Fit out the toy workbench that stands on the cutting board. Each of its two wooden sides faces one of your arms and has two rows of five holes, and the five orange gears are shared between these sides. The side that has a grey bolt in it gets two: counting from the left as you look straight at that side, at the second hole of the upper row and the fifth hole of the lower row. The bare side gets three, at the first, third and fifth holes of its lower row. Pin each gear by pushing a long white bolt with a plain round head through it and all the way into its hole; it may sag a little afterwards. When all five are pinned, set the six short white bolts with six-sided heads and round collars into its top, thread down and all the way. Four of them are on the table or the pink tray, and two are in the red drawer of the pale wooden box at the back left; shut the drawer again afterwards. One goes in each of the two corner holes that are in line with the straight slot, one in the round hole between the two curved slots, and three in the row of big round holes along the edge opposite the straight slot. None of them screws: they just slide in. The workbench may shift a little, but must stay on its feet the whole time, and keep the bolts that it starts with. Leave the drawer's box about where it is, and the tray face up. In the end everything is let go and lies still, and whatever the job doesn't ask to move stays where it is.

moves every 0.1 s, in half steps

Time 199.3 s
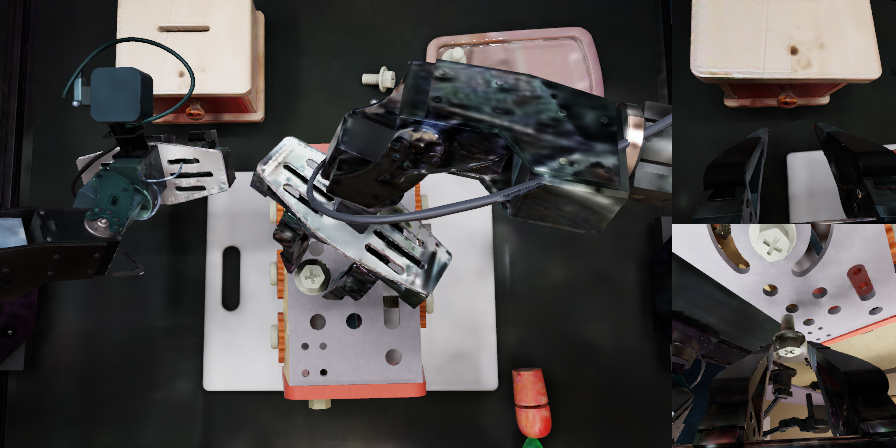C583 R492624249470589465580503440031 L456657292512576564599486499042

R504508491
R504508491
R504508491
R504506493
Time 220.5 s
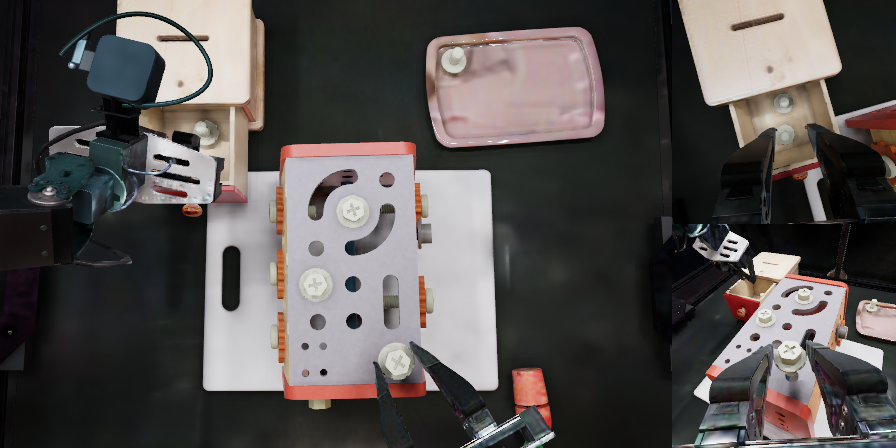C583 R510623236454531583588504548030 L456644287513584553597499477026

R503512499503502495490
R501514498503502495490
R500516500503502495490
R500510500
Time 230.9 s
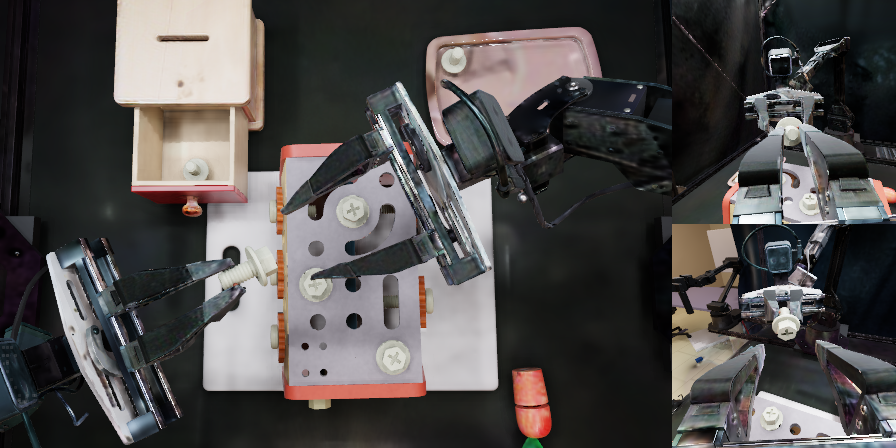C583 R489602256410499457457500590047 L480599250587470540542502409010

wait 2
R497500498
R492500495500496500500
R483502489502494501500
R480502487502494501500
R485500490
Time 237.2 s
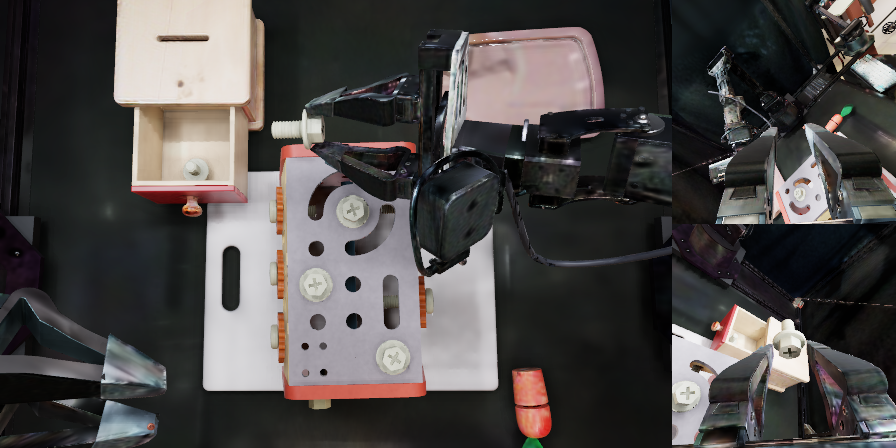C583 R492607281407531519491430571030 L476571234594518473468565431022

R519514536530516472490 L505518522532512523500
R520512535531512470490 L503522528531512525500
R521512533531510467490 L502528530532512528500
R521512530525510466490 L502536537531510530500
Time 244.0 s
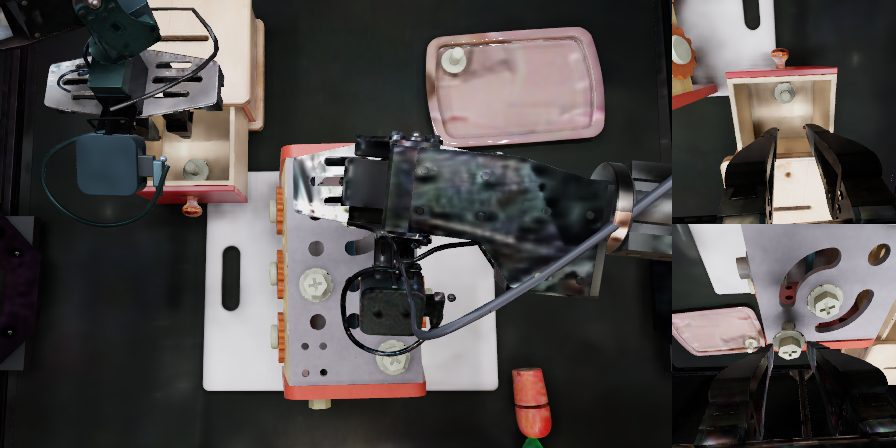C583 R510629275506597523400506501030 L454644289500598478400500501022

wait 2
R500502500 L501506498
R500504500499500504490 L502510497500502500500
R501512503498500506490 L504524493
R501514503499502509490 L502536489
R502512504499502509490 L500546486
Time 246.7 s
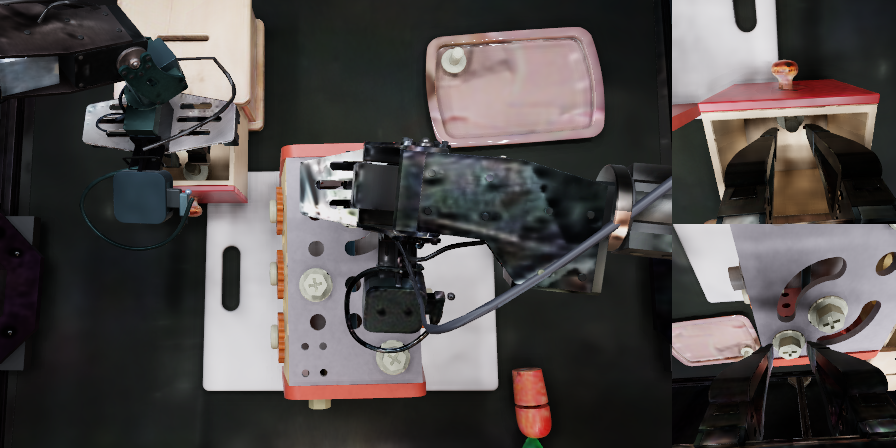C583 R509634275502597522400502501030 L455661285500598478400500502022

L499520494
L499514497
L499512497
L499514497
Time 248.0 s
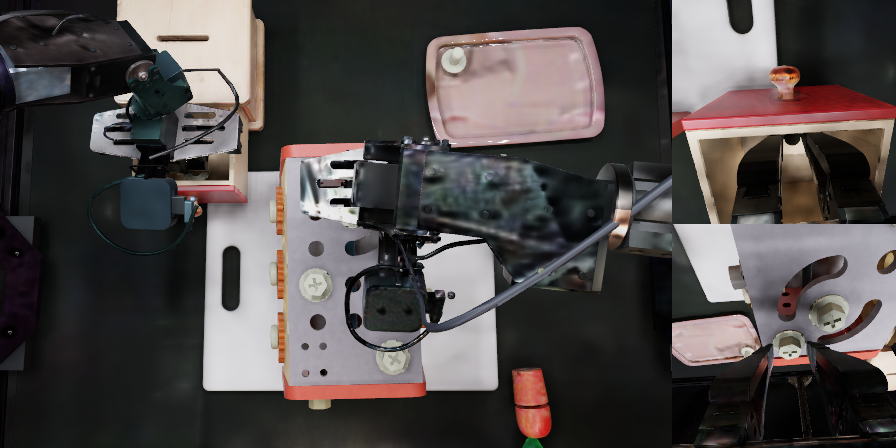C583 R510634275502597522400502502030 L455665284499598478400500502011

L502500501502500501490
L502500501500500500490
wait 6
R500500500500498500514 L501490503
R500500500502500501511 L501480506
R500500500500500500509 L501456510
L502434516
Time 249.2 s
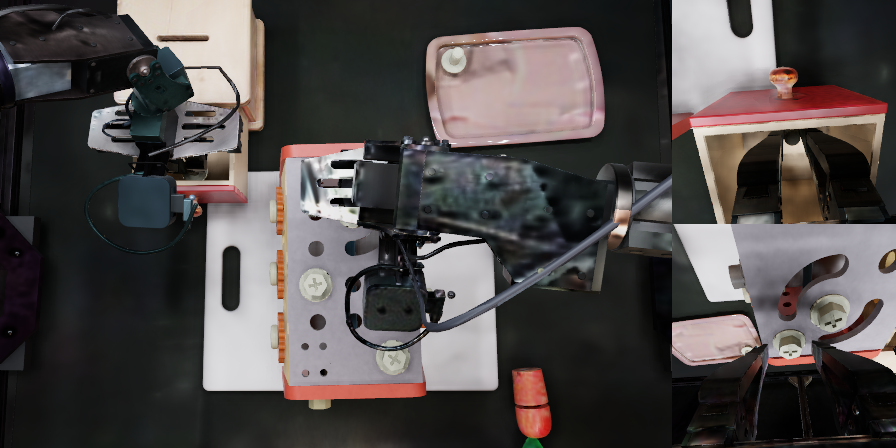C583 R510634276502597522400502502040 L455662284498597476400499503011

R499490497 L502416523
R497480493 L501410524
R499466494494500501500 L501406520505498496490
R495454492488500504500 L501404513504498493490
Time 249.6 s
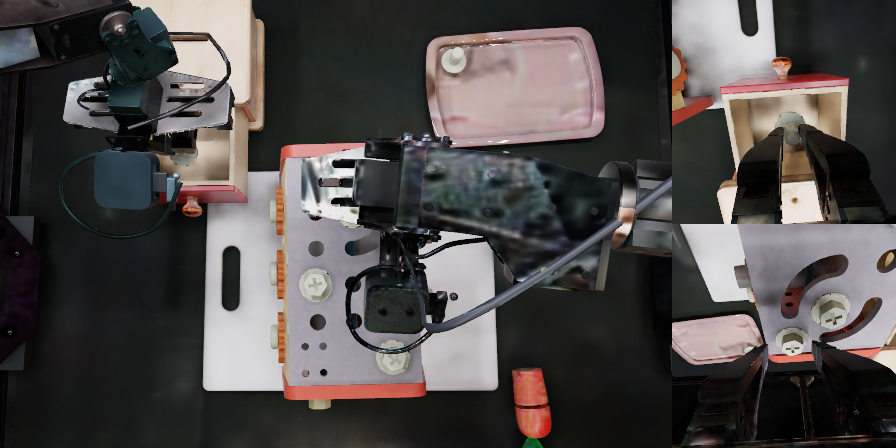C583 R510632275504598520400503502040 L455649287498597477400499503011

R494464494491500503500 L502432508504498493490
R494470498482502505500 L507444493508500484490
R493476496471502508500 L511446479509500475490
R491480496463502509508 L518450462511502464490
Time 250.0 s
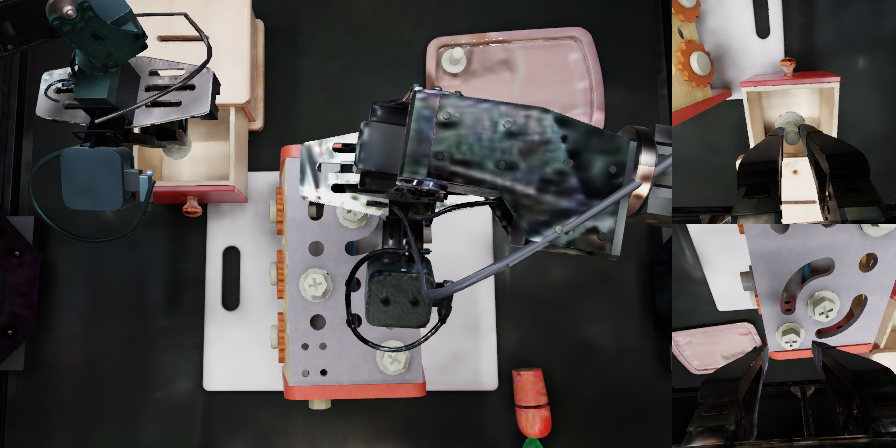C583 R510629274502600507400502503041 L456639285508598480400509503011

R489484498459504512508 L523462450512504460490
R485484497460502514505 L525470450514504457490
R481480497460502517500 L526472453514502457490
R477478499461502520500 L529474459512500455490
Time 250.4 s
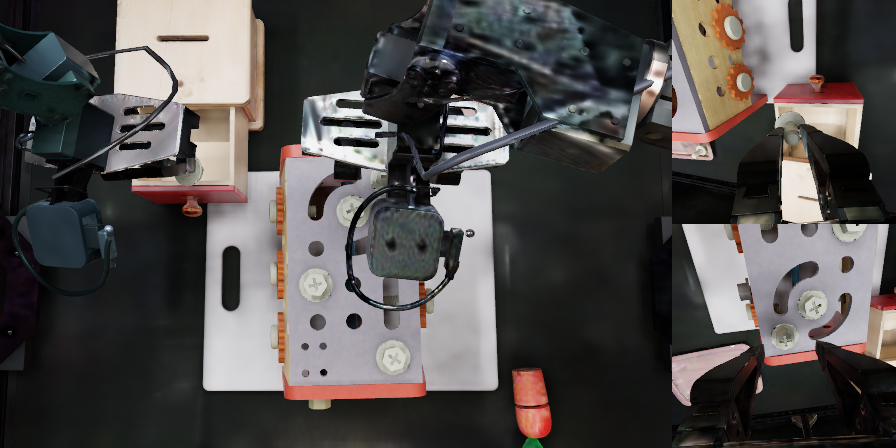C583 R508627274495598483400496505047 L461634277532594487406533506011

R476476501461502523500 L530476462511500457490
R473474504462504525500 L531474467511498457490
R470472509463506528500 L531474470511496457490
R469470515466508530500 L533474479511494457490
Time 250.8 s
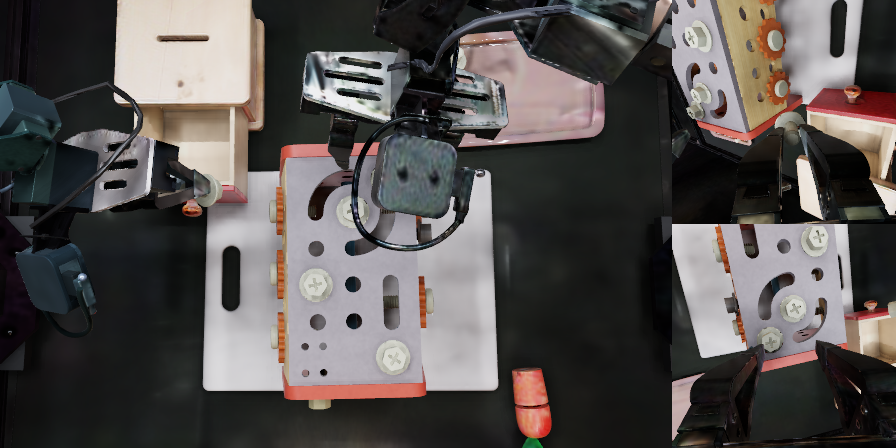C583 R505625275481591462402484510047 L466629271555583494417556508011

R468468520468510531500 L533476486511492457490
R469468523469510533500 L532476492513488458490
R471470526469512533500 L531478496513486458490
R472472532470516531500 L531478504512484460490
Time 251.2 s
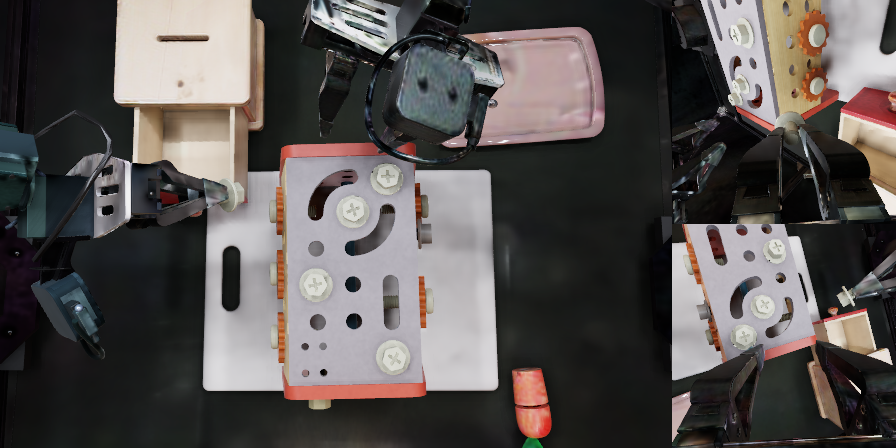C583 R500619280462577449407469521047 L472625269575567504433574508011

R474472536470518531500 L528478511511480462490
R477474542473518530500 L526478522512478463490
R478474548475520531500 L525478528512476463490
R483474556475522531500 L521480537515472467490
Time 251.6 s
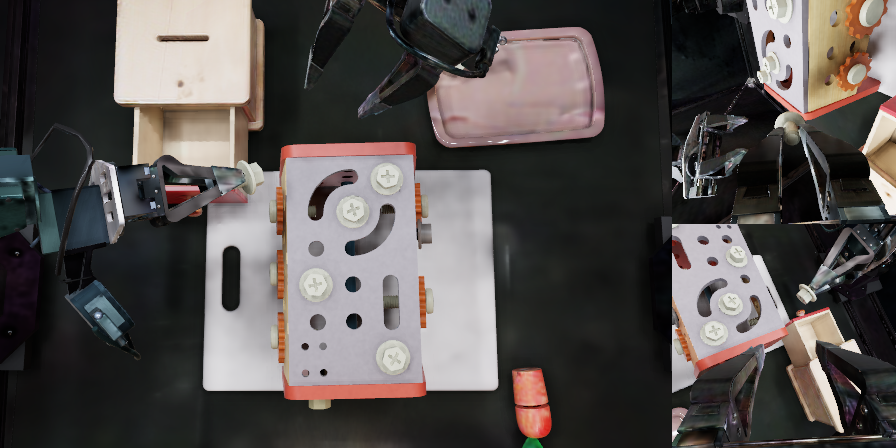C583 R496616287446563444416458534047 L476622272585550516449586507011

R485474557476524530500 L519486541515472469490
R484478554478524526500 L517486544516470472490
R484482547479522525500 L516484546517468473490
R479490522485514516500 L515482543518470476490
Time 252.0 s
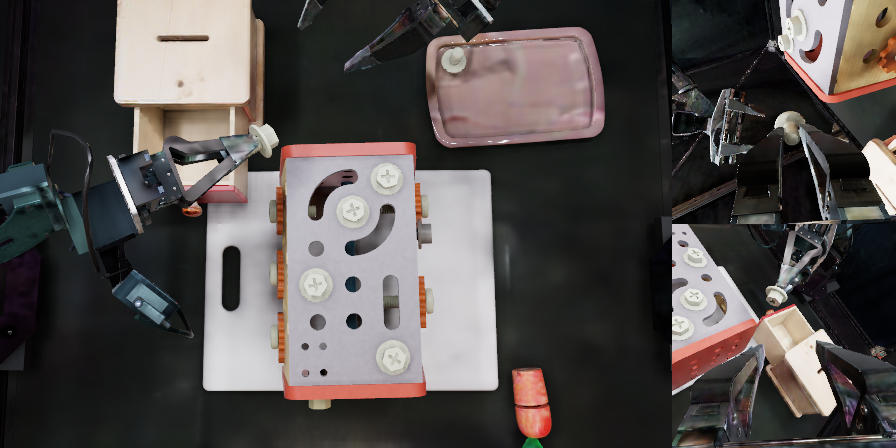C583 R494613298428545447430451552047 L480618280588530538465593509011

R476494501491508511500 L513482539519472479490
R479496489496504507500 L508488532515478484490
R483496482 L506484523513482487490
R484496480 L508482517510486488490
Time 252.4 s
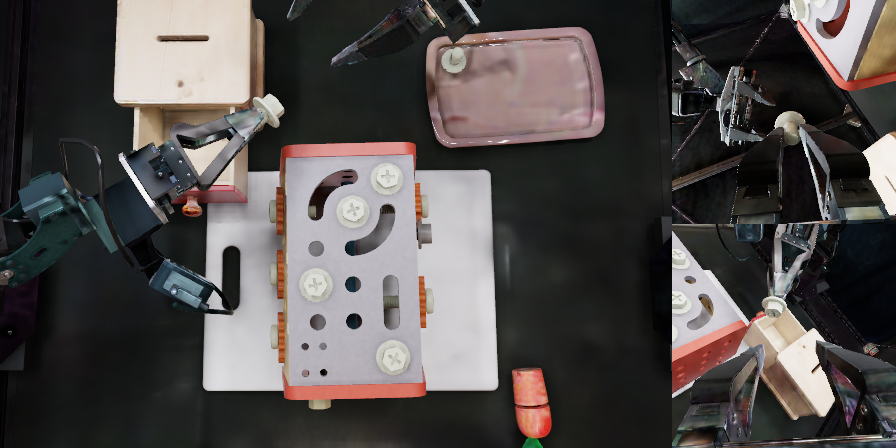C583 R491613299425542448434450556047 L481617285584519551471595512011

R487494480 L509480515510488488490
R488494482 L512476515510488488490
R489494483 L510476511509490489490
R491494485 L511476509509490489490
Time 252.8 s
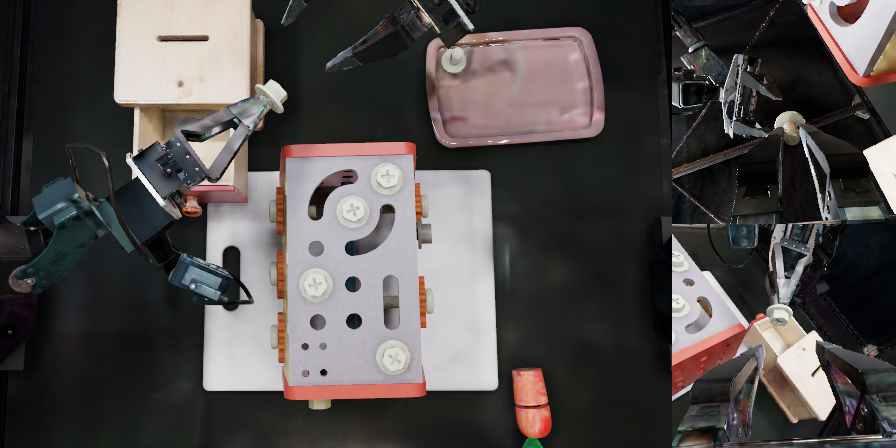C583 R490613298425542448434450555047 L482616287581513558475596515011

R493494486 L510476511509490489490
R494494487 L508478505508494491490
R493494488 L506482502504498493490
R493494488 L504486501
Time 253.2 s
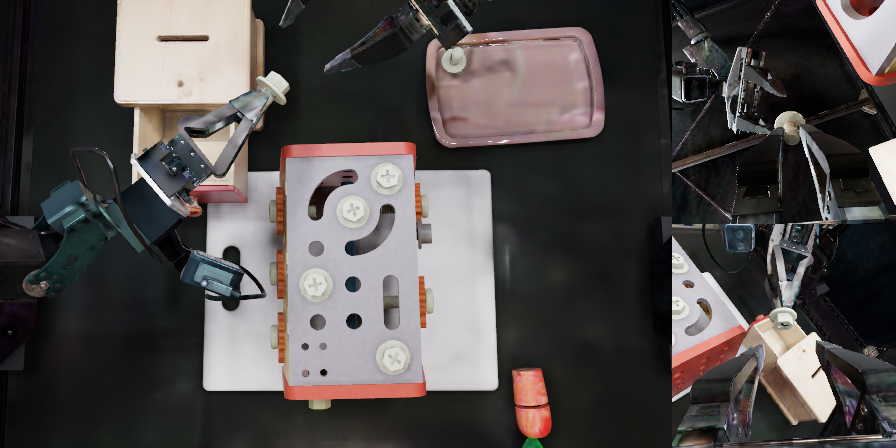C583 R490613298425541448434450555047 L482614289579509561476596516011

R495496490 L506488499
R497496493 L504488501
L506488499
L503490499
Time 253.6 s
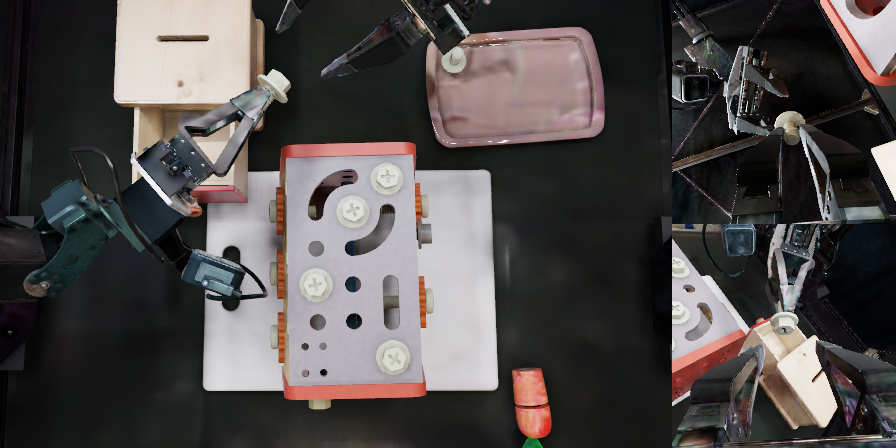C583 R489612297425541447434450555047 L483614289579508561477596517011

L503494499
L500496500
hold
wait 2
R498502496497500501500
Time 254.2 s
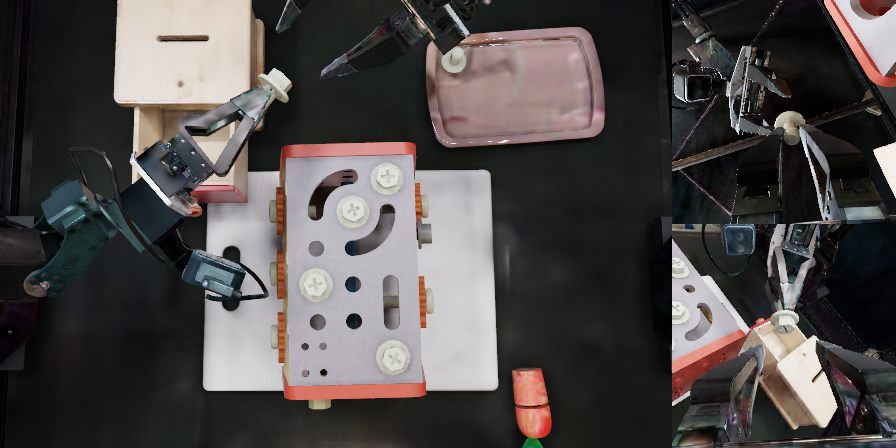C583 R489612297425541447434450555047 L483613288579507561478596517011

R495504492
R488510485497498501500
R484512480499496502500
R485512483
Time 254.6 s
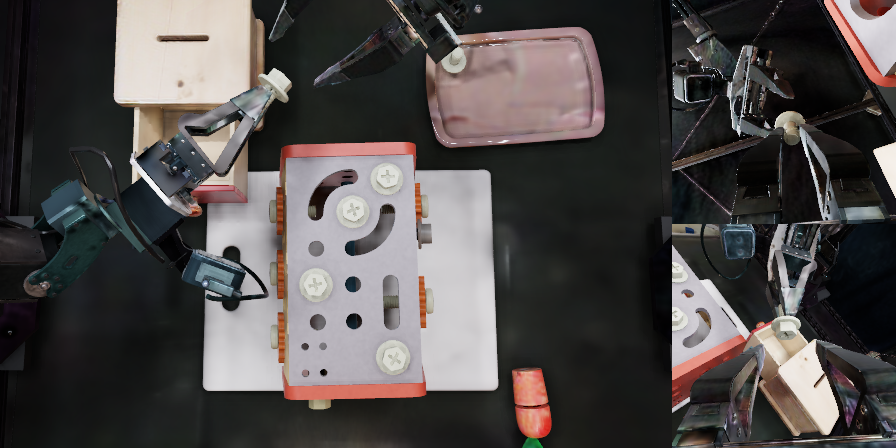C583 R487613294425539446434450556047 L483613288579507561478596517011

R487508487
R487508487
R488508490
R487508487
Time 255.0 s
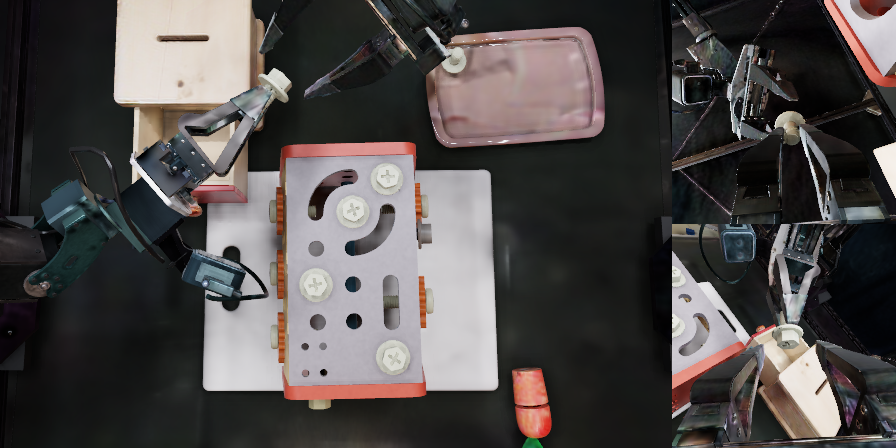C583 R485614292425539446434450555047 L483613288579507561478596517011

R487508487
R492506490
R493506493
R494506494
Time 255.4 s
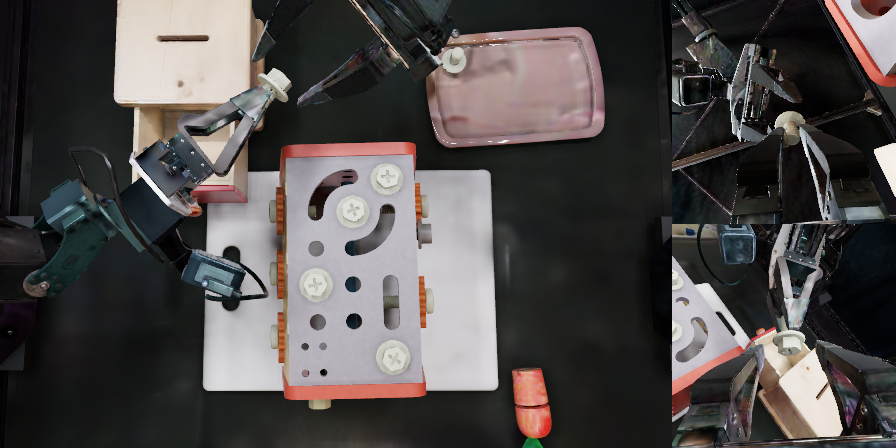C583 R484614291425539446434450555047 L483613288579507561478596517011

R495504497
R497504498
hold
hold
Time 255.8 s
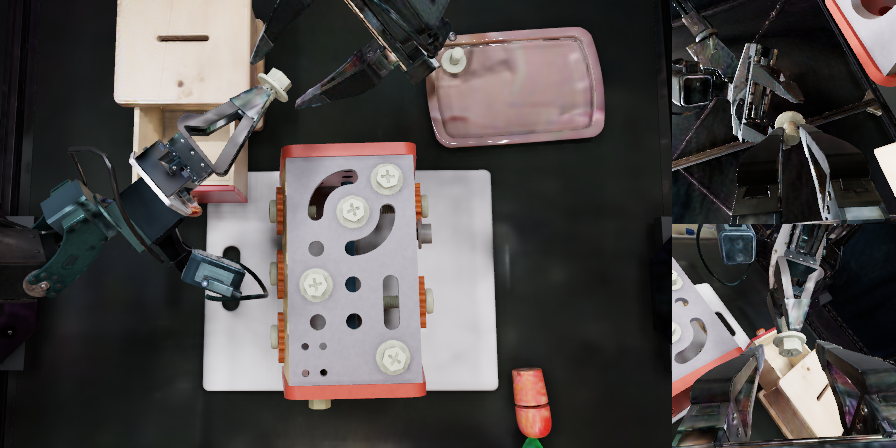C583 R484615291426539446433450555047 L483613288579507561478596517011

R500502500499498502460
R500502500499498502460
R500502500500500500466
R500500500500500500470
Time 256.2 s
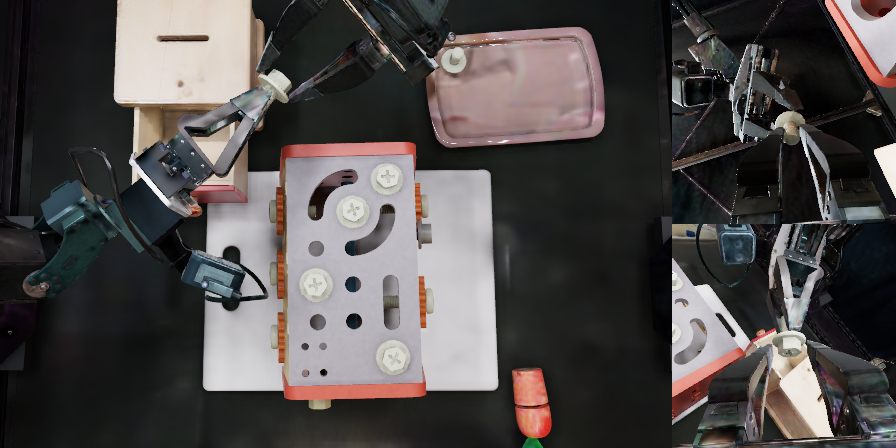C583 R483615291426538446434450556031 L483613288579507561478596517011

R500500500500500500470
R500500500500500500470
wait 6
L500500500500500500520
L500500500500500500520
L501502498502500501515
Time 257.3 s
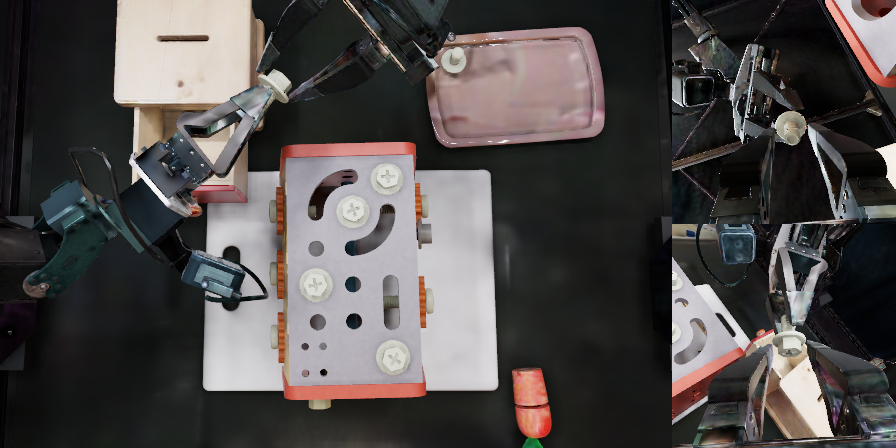C583 R483615291426538445434450556031 L483613288579507561478596517028

L500500500
hold
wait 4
L492502490
L484500480
